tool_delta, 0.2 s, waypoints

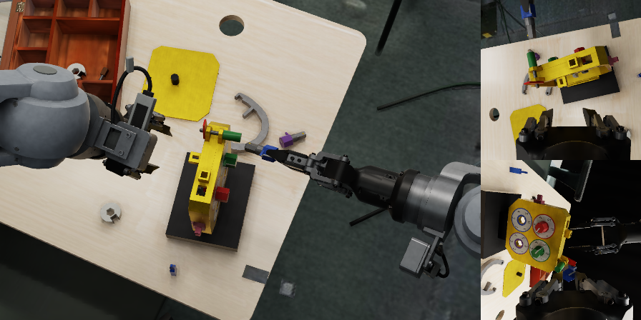R 48 792 339, -87 27 41, -35 -92 -15, 18. L -114 832 365, 29 92 26, -38 36 -85, 48. Camera 1015, 0 92 39, 100 0 0

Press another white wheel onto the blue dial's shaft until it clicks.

R505490500498500495482 L495511507497497503501
